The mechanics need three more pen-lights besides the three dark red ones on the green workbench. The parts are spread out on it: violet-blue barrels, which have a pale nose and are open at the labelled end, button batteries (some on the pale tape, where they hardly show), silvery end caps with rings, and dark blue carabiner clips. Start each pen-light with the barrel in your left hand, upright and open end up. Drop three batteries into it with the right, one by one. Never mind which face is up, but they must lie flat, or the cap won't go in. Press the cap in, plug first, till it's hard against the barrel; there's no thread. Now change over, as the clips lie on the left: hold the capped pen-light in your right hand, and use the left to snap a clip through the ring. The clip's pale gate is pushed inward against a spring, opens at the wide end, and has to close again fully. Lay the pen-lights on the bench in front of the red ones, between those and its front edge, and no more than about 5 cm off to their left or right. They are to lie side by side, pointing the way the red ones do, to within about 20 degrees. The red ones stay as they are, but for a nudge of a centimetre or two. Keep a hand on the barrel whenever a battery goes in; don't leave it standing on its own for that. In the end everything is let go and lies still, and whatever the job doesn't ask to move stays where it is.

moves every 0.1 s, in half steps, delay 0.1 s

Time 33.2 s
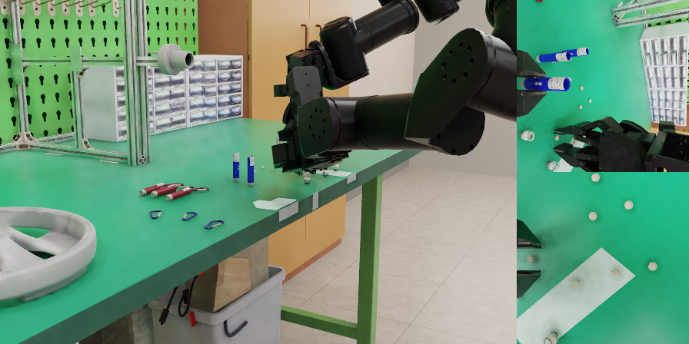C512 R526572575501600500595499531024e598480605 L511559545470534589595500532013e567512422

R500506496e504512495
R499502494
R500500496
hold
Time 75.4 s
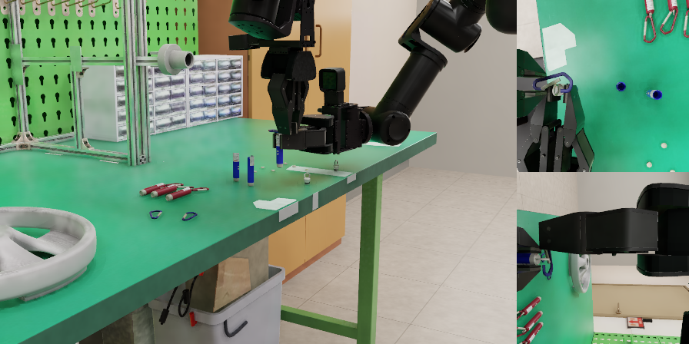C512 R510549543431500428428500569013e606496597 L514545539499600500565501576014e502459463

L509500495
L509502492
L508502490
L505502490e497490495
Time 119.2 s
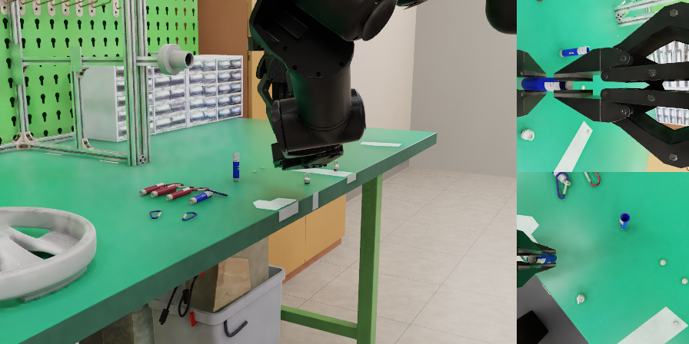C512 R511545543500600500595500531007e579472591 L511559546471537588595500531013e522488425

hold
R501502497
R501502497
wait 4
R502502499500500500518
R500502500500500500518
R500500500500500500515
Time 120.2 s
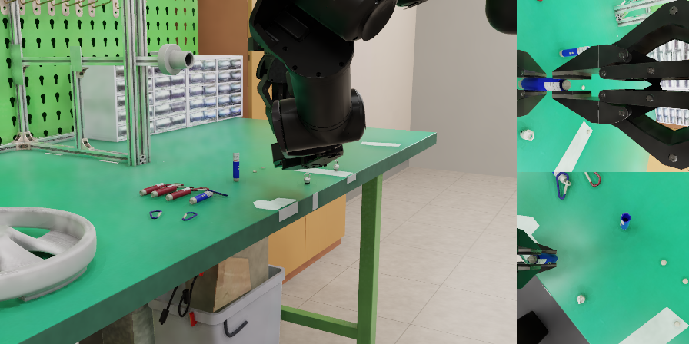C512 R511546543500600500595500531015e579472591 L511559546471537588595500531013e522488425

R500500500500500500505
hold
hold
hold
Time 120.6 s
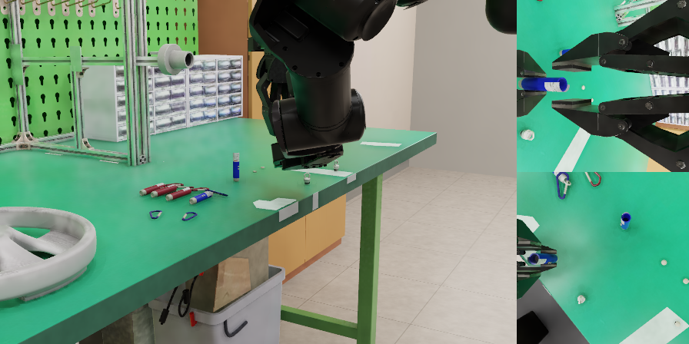C512 R511546543500600500595500531025e579471592 L511559546471537588595500531013e522488425

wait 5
R510492508500488500500
R518486517500476500500
R524488532502468499500
R529496536502466499500
R530500538500466500500
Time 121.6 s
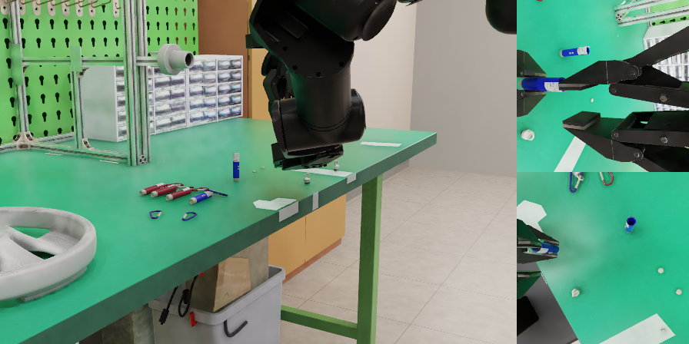C512 R515544546500600500587500549025e582469596 L511559546471537588595500531013e522488425

R529500536500464500500
R524502532501464502500
R517508525501464502500
R512514519502464499500
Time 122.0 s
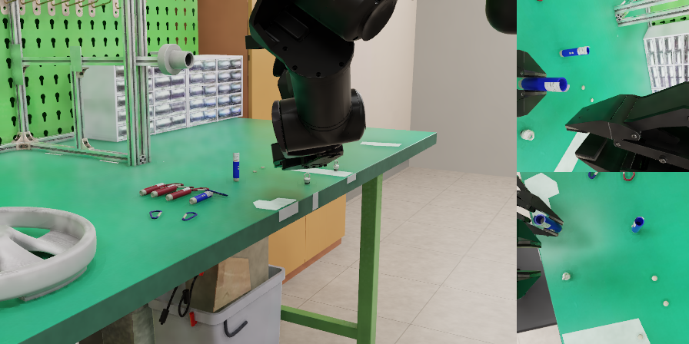C512 R521545551500600499570501571025e586466602 L511559546471537588595500531013e522488425

R505518516502466499500
R500520512501466502500
R502522508500464500500
R502522508502464499500
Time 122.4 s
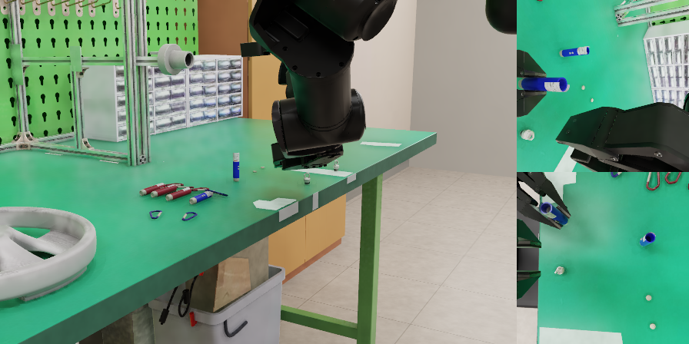C512 R522548553500600499551501586025e586465603 L511559546471537588595500531013e522488425

R501520509503464501500
R501520506500464500500
R502520508500464500500
R502520508503464501500
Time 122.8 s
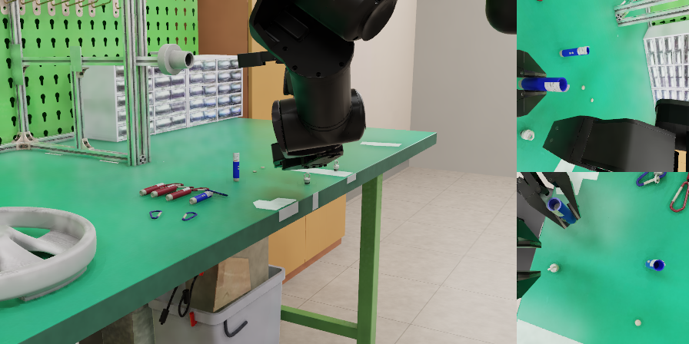C512 R524554554500600499522501597025e582464599 L511559546471537588595500531013e522488425

R503520505502464499500
R503520505500464500500e487510480
R502520508500464500500e490512480
R503522498497470499500
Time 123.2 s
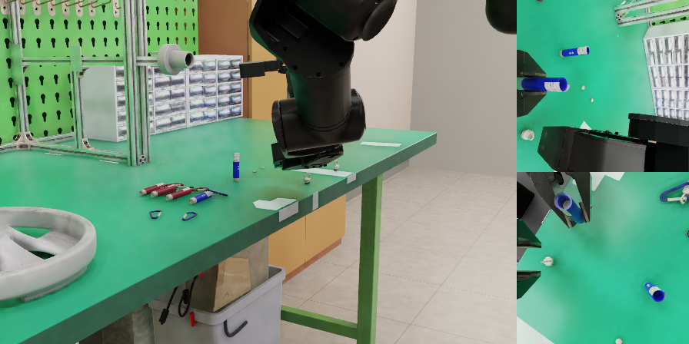C512 R525558556500600500495500600025e579464596 L511559546471537588595500531013e522488425

R501520497500476500500
R502516499500482500500
R502512499500490500500
R503512501
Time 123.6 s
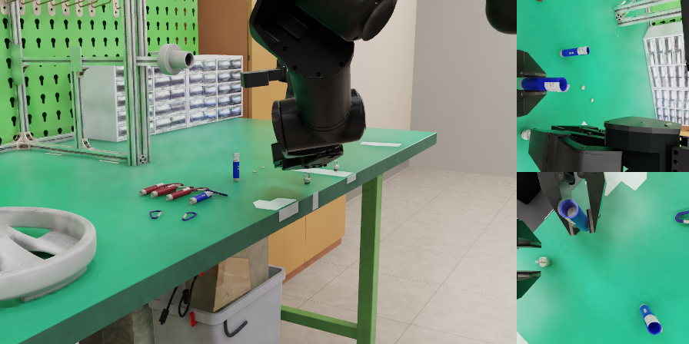C512 R525562556500600500479500598025e577465593 L511559546471537588595500531013e522488425

R502514499
R502516499
R500514500499498498500
R500510500e503518493
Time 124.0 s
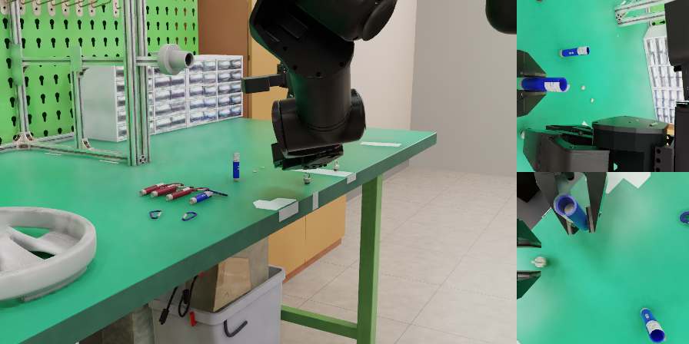C512 R525565556500600500477500597025e577466592 L511559546471537588595500531013e522488425

Re505516497
R501502494
hold
hold
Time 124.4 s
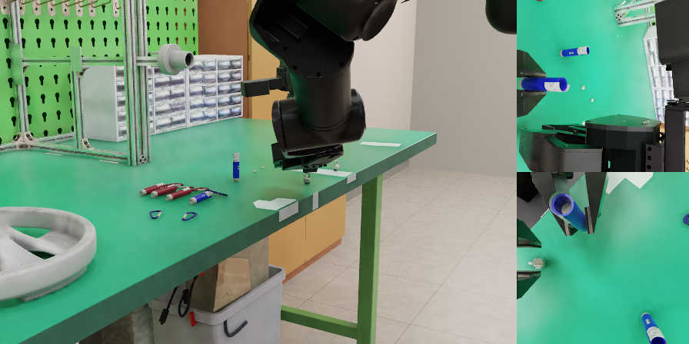C512 R525566555501600500476501597025e577468591 L511559546471537588595500531013e522488425

hold
R501514506
R504528510
R506530506
R504524500
R501512497
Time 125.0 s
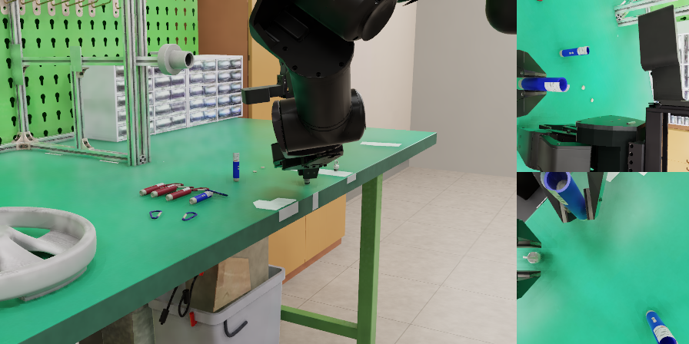C512 R525570557501600500477500597025e578470591 L511559546471537588595500531013e522488425

R501504494
R501502497500500500475
R501502497500500500475
R501502497500500500486
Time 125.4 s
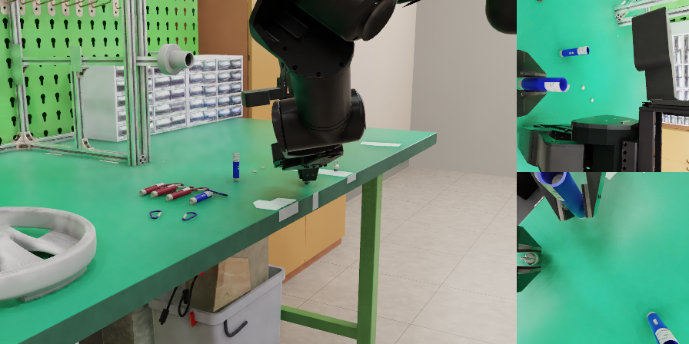C512 R525571557501600500477500597013e578470590 L511559546471537588595500531013e522488425

R501502497500500500489
R501502497500500500489
R501502497500500500489
R501470497
R501440494500502500490
R492432498499518503490e514490527
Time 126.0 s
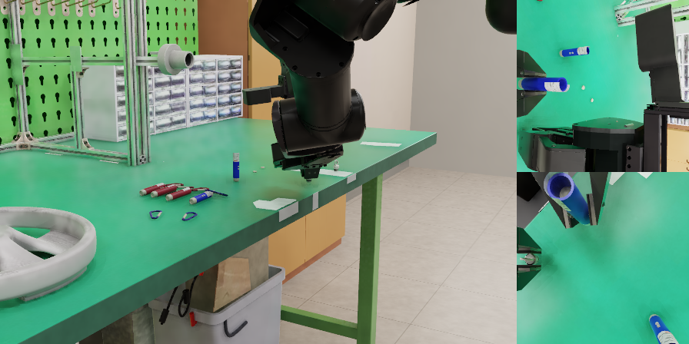C512 R526569556501600500477500597012e578470591 L511559546471537588595500531013e522488425

R487442501499534503490e520502525
R491462496497538499490
R492472495499538498490
R492474495500538500490
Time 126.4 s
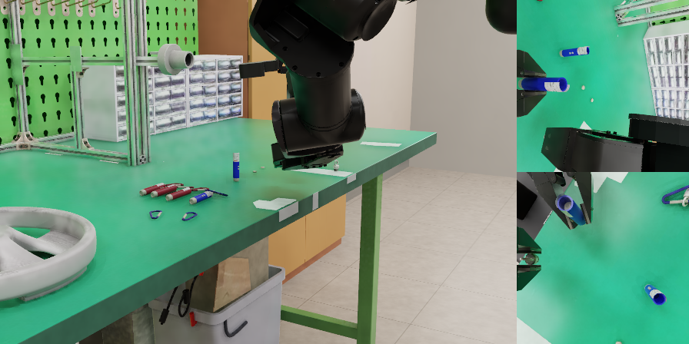C512 R524557555501600500500500600012e581469596 L511559546471537588595500531013e522488425

R492474495498538501490
R494474494497538499490
R494474494497538499490
R494474494498538501490
